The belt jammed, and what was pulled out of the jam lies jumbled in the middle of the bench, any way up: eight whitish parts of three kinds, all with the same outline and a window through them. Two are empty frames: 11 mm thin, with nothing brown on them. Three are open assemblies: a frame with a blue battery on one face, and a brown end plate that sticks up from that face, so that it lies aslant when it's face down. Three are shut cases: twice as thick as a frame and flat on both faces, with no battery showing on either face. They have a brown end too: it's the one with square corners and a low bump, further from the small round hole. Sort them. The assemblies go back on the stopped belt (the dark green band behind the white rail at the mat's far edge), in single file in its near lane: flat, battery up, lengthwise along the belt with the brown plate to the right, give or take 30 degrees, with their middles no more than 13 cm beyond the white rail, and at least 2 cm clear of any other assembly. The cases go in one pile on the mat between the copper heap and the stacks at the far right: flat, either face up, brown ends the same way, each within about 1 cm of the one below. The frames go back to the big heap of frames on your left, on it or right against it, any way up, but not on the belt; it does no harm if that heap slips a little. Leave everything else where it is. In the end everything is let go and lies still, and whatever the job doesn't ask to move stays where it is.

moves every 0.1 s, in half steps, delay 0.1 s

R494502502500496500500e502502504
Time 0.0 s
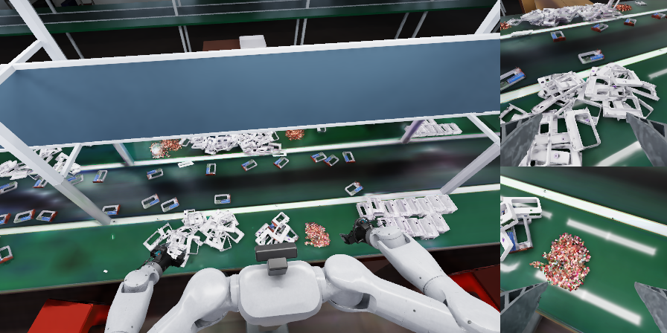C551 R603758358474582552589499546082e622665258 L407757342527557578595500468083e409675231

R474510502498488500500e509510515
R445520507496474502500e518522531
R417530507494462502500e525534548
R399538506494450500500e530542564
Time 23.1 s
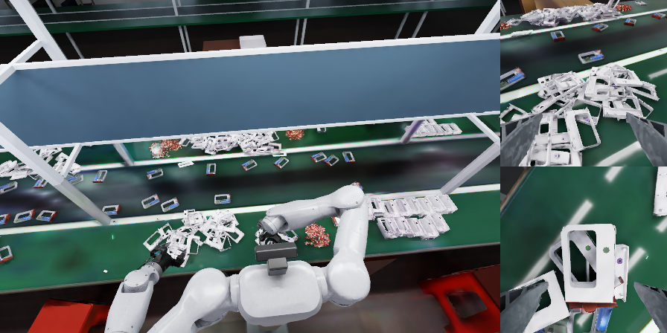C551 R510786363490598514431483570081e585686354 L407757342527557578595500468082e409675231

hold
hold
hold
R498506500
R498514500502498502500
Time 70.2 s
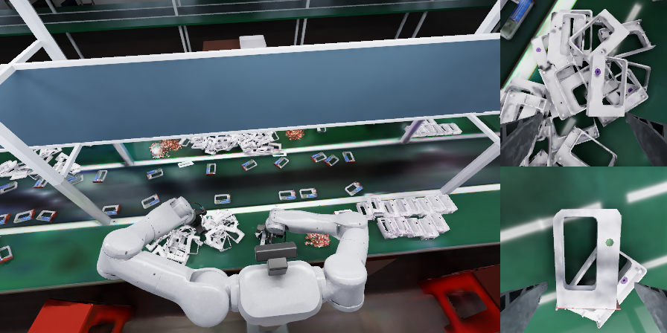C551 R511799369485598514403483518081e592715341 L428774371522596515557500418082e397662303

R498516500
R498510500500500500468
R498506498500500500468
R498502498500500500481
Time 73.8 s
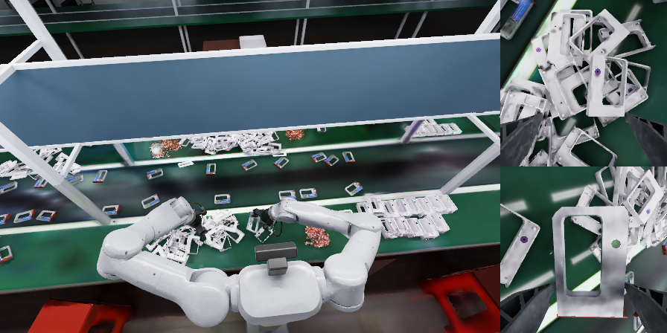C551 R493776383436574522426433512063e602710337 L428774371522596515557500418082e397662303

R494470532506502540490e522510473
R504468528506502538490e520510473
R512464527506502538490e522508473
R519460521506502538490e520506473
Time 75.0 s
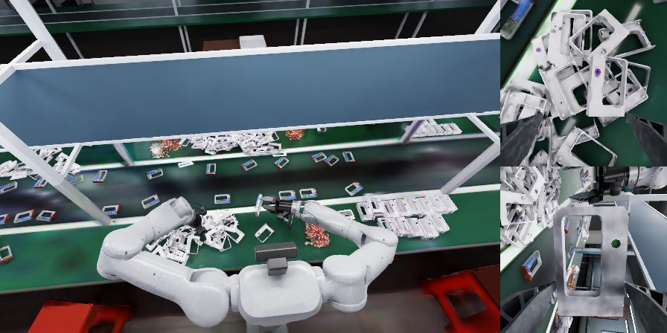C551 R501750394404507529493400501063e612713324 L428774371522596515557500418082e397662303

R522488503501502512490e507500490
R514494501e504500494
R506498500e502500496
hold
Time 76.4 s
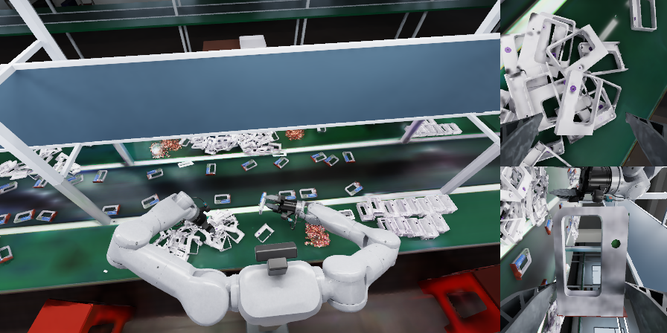C551 R505748394405500530500400500063e613713322 L440774369539592496566470431082e400667313

L641482513455474445500e532562564
L655468520454472439500e534574558
L654452532454470433500e535584550
L640438541458470429500e536586540
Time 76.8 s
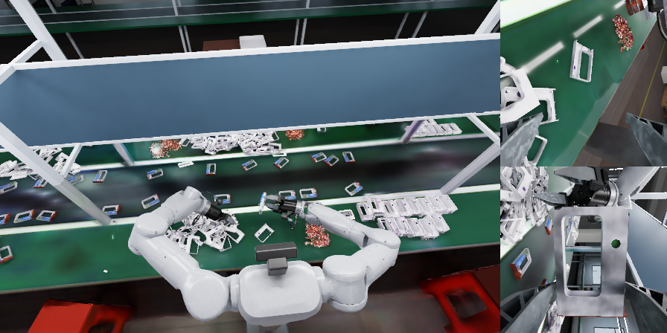C551 R505748394405500530500400500063e613713322 L470767373575563482554425461082e407680325

L615434547462470432500e536586528
L587436549466472436500e533580520
L557444550471476444500e529570512
L534460540479482459500e524554505
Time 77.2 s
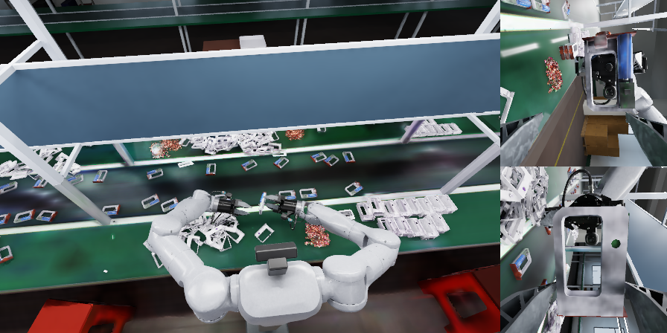C551 R505748394405500530500400500063e613713322 L491752383598516489515401492082e413695330

L516478525488488475500e514532503
L505492510495496490500e506512500
hold
hold
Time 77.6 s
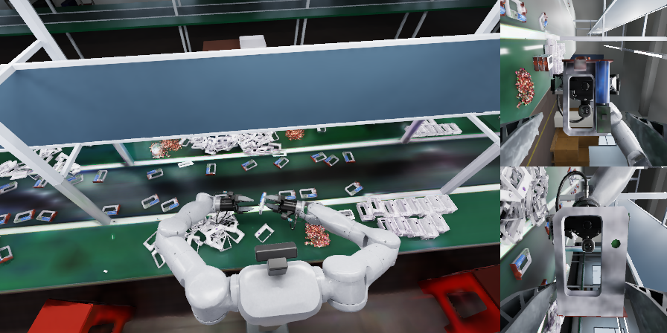C551 R505748394405500530500400500063e613713322 L494748387600500495500400500082e416701331

hold
hold
L508498498500500500500
L514496499
L518494497502500500500
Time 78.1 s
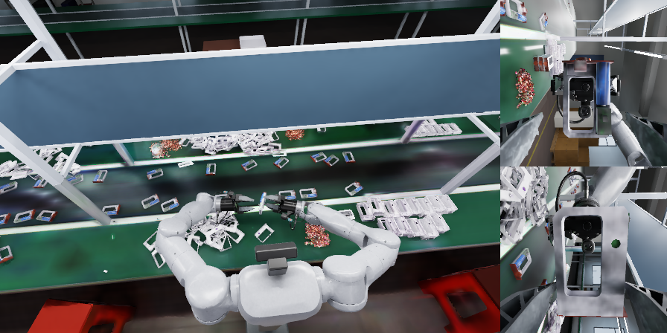C551 R505748394405500530500400500063e613713322 L496748387600500495500400501082e416701331

L520492497
L520494497
L520494499
L520496499e507486510
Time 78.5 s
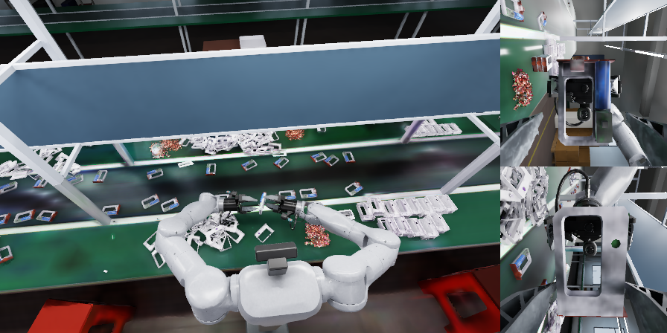C551 R505748394405500530500400500063e613713322 L499748387600500496500400500082e416701331

L522496497e509484513
L520502495
L520500497
L518500497
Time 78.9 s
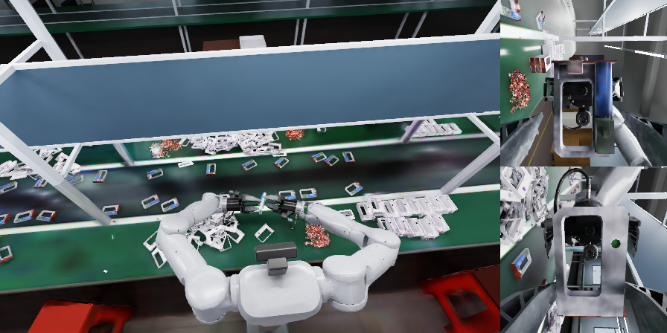C551 R505748394405500530500400500063e613713322 L503747386600500496500400500082e418699333

L514498497
L508498498502500500467
L504498500502500500467e504490506
L502498502500500500480e504490506
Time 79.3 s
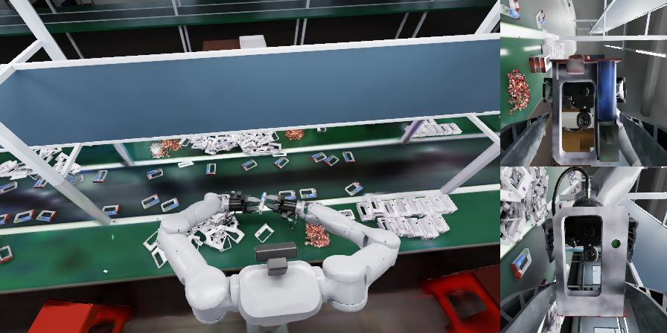C551 R505748394405500530500400500063e613713322 L505747386600500496500400499066e418699333

L500498500500500500486
L500498500500500500486
L500498500500500500486
R500500498500500500514
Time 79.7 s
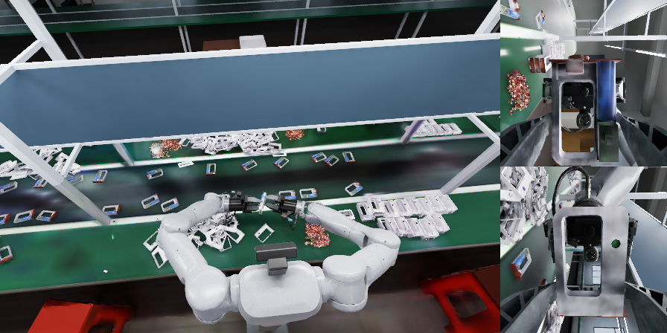C551 R505748394405500530500400500063e613713322 L505747386600501496500400499063e418698334

R500500498500500500511
R500502500500500500508
hold
hold
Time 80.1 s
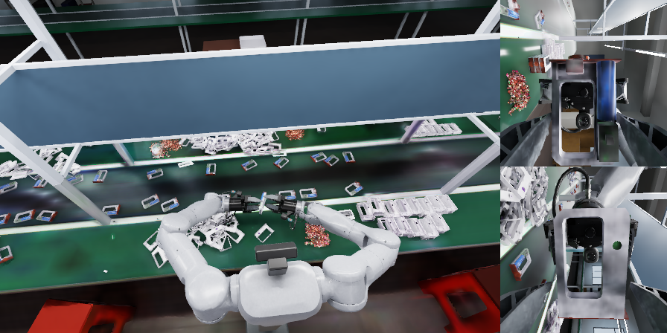C551 R505748394404500530500400500074e613713322 L506747386600500496500400499063e418698334

hold
R508500497 L490500501
R518500493 L480500501
R535490488495500488508 L464490504501498512490
R547478487492500475508 L452478503502498526490
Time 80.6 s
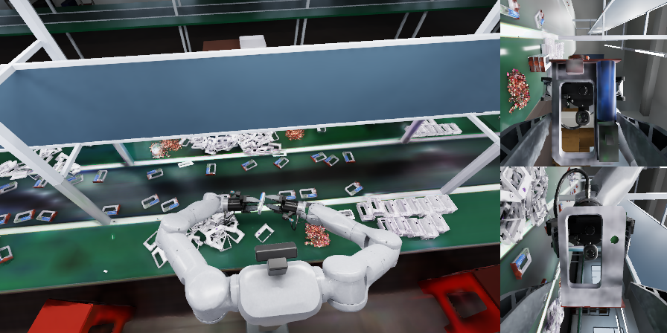C551 R507748393404502530499400501076e615711321 L503747386600502496502400499063e417696333

R559458488494500470505 L441458506502500532490
R563452488494500466500 L439454506502500534490e467408478
R540466494497502480500 L464470506505500518490e485438489
R516480501 L488488501504500506490
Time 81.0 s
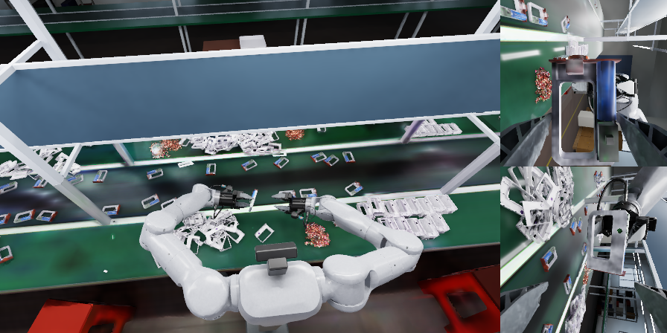C551 R517742390407523528478403508082e622701315 L493741387597523496523403498063e410684329

L498502496
hold
hold
hold
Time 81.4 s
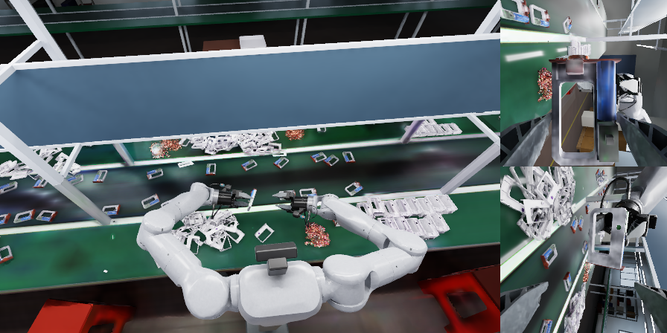C551 R518741390407524529477403507082e623699314 L492740387597524496524403498063e410681329

L502510500502502502490e504502504
L504534502505506512490e513504513
L506564504512512525490e523506523
L506592506520518535490e534508532
L503612512527524544490e546512539
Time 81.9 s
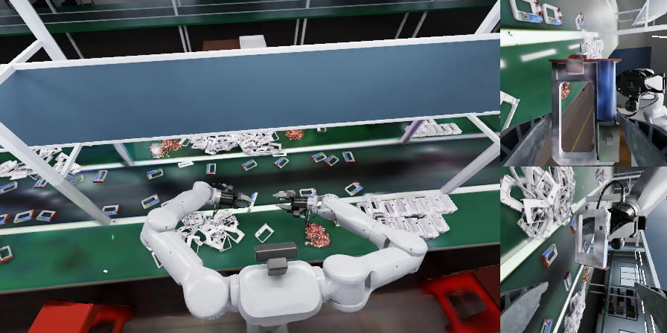C551 R518741390407524529477403507082e623699313 L492749387593537493536407489063e413682332

L501626520533528548490e555516544
L496628532539534551490e565518546
L493626544545538555490e575522545
L496612560549542553490e581522543
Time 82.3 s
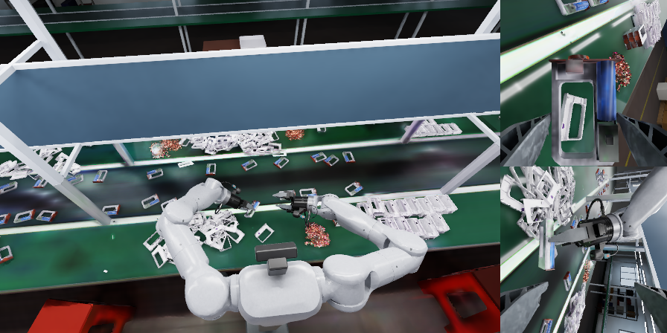C551 R518741390407524529477403507082e623699313 L490776393570570489560433456063e425685340

L504596570551546549490e588526537
L515578581553548545490e590528532
L531556586554550541490e591528524
L547536587552550535490e591526518
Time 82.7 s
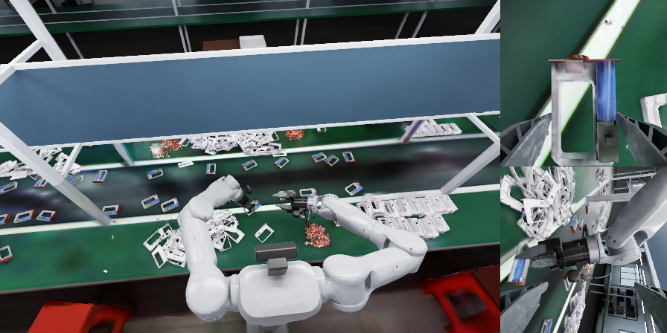C551 R518741390407524529477403507082e623699313 L490794408539592503554480418063e442690347

L559518584548548529490e585524511
L566504574545544525490e578522505
L570496560539538518490e566518500
L565492544529532514490e556514497
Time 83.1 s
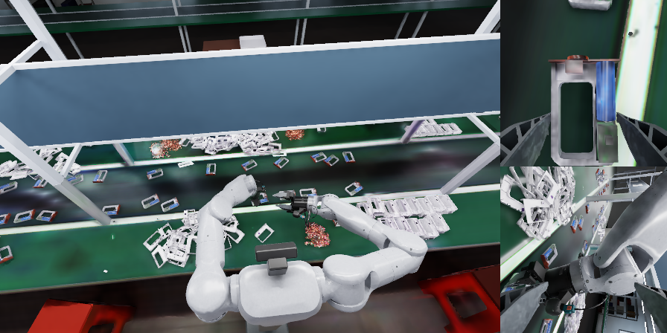C551 R518741390407524529477403507082e623699313 L501797425524594526524520405063e458695349

L550492531521524509490e542512497
L533492520514514505490e524506497
L514498507506506502490e510502499
L504500502
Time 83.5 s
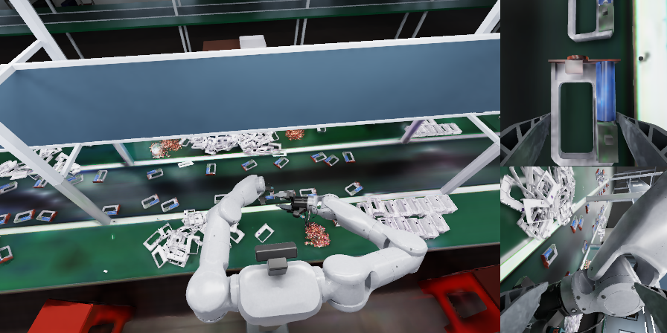C551 R518741390407524529477403507082e623699313 L510796431523591535508534406063e465697349

hold
hold
hold
L502508500
L502516500
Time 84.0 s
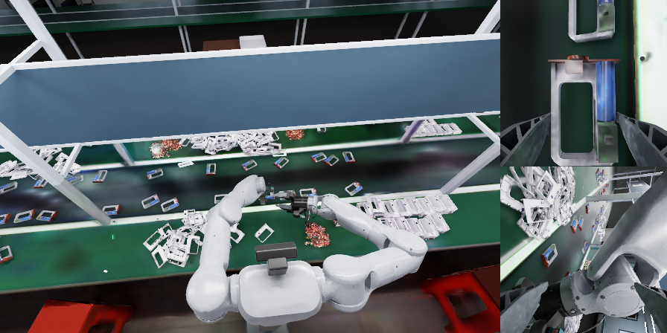C551 R518741390407524529477403507082e623699313 L510796431523591535508534406063e466697349

L500522500
L500522502
L500520500
L500516500
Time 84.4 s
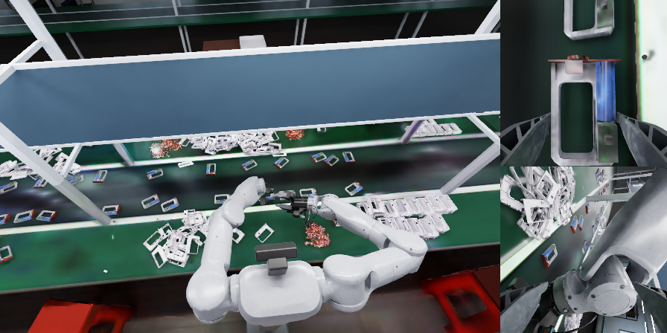C551 R518741390407524529477403507082e623699313 L510799431523591535508534406063e468701348

L498508500500498500514
L498502500500498500511
L500500500500500500508
hold
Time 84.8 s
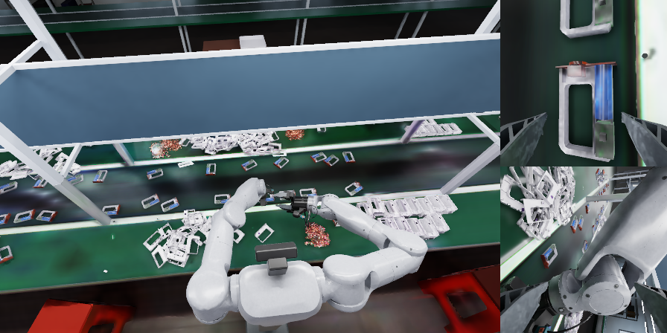C551 R518741390407524529477403507082e623699313 L510801431523591535508534406074e469702347

hold
hold
L494488496
L493474492
L493442480
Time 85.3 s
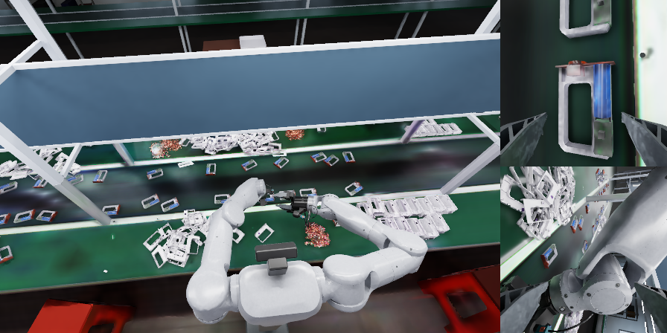C551 R518741390407524529477403507082e623699313 L510800430523591535508534406074e466699348

L494420468
L504408460500500500507
L513410459500500500507
L516432467500502498506
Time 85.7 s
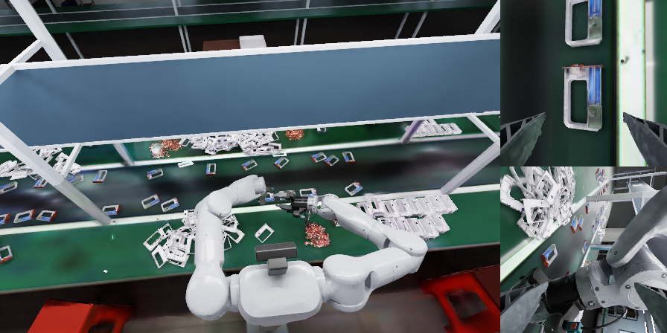C551 R518741390407524529477403507082e623699313 L509785424522591535509534406078e456684350

L507454480
L503480490
L502492498
hold
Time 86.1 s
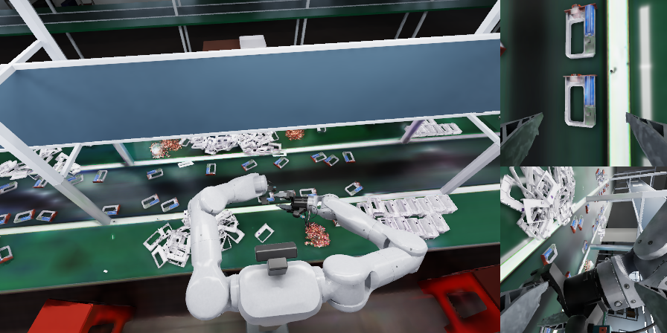C551 R518741390407524529477403507082e623698313 L511777420523591535508534406081e452676350

hold
R526514502498500494500e505496490
R592550498497502480500e516484465
R679590487492506461500e528462436
R743610465485506447500e533438422
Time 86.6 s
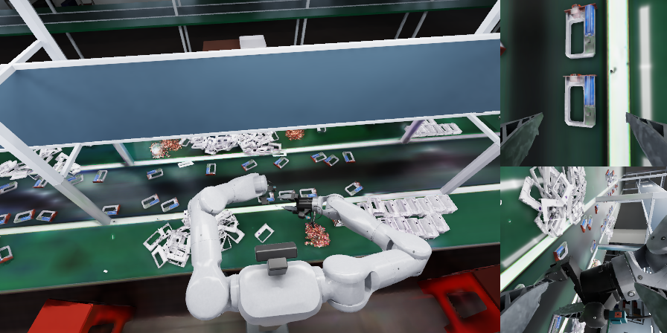C551 R530747389410533528468406508082e625696309 L511777420523591535508534406081e452676350

R764598444480504441500e525422427
R734566438479502445500e515424445
R657528458486502463500e506446466
R567506482493502486500e501472488
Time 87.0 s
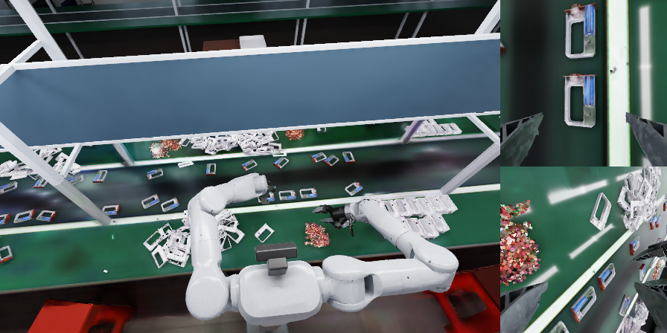C551 R575764378429567523436425519082e630684297 L511777420523591535508534406081e452676350

R517506491
R500506492
hold
hold
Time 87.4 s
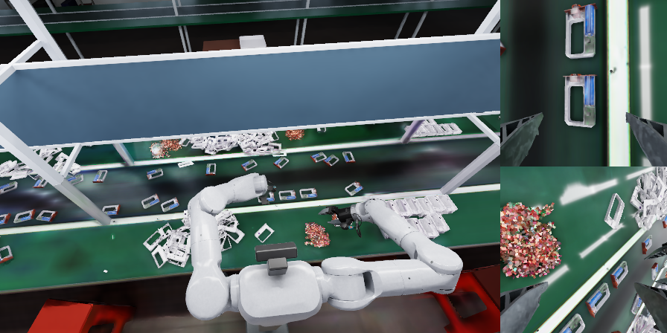C551 R581765377432570521433429521082e630681296 L511777420523591535508534406081e452676350

L502504494498498498500e498500500
L509512481497492492500e490504499
L514524461493486484500e480508497
L516534439489478479500e472512496
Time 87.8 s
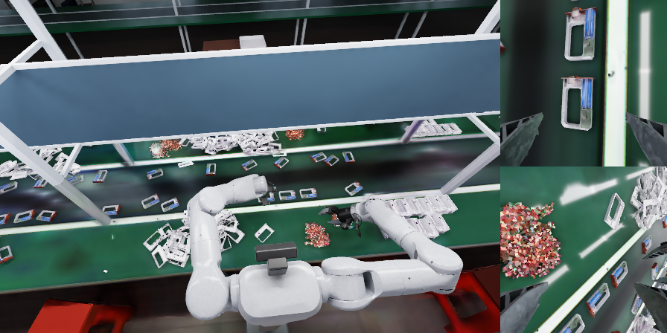C551 R581765377432570521433428521082e630681296 L513778418526590535514533407081e450677349

L511540425485470479500e466514494
L504544410481464481500e462516492
L492546399477460485500e458518491
L481546389475460490500e457518489
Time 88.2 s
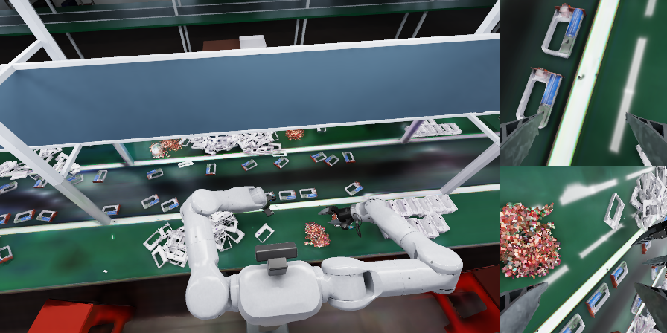C551 R580764377432570521433428521082e630681296 L514786403530589533541519411081e444679348

L471542384474460496500e459516487
L467534384474464500500e463514488
L468526394476472503500e469512488
L475518418482480505500e477510491
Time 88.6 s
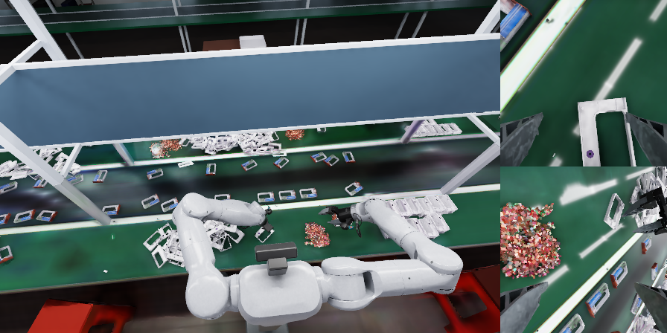C551 R580764377432570521433428521082e630681296 L508793381524594524565503424081e436682346

L485512449488490503500e486508495
L495504478e494504498
L498502494
hold
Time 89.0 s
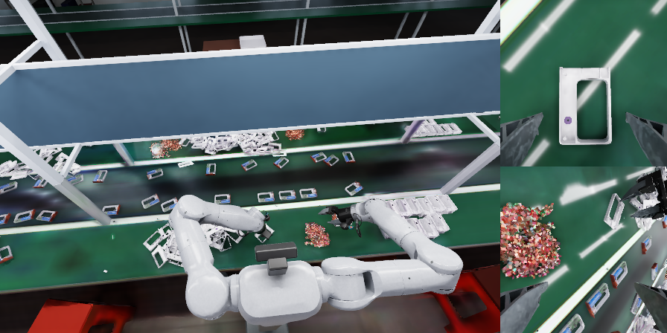C551 R580764377432570521433428521082e630681296 L505795372520596519570499429081e433683345

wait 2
L502508500
L504514502
L504518504
L504520504
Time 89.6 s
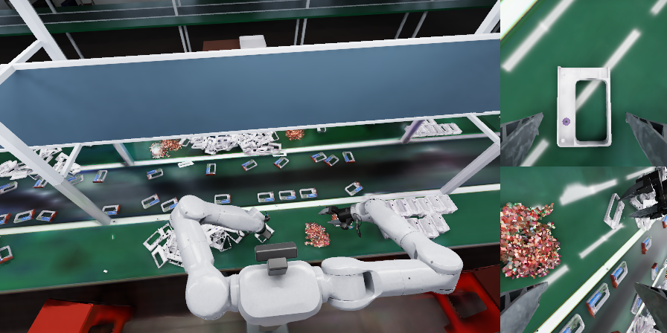C551 R580764377432570521433428521082e630681296 L505797372520596519570499429081e434684345

L504522502
L504522502
L504522502
L504522504
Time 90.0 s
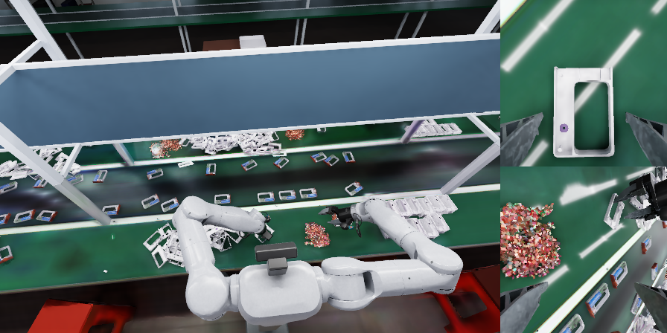C551 R580764377432570521433428521082e630681296 L506801372520596519570499429081e436687346

L504518504
L502514502
L502508502500500502468
L500504502500500502468
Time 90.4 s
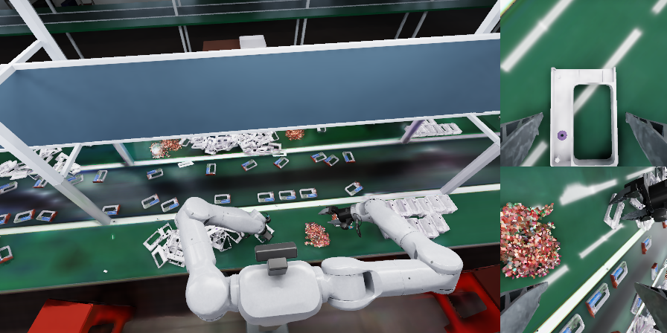C551 R580764377432570521433428521082e630681296 L507804373520596519570499429075e437689346

L500502502500500500481
L500500500500500500488
L500500500500500500488
L500500502500500500488
L500490502
L500478500
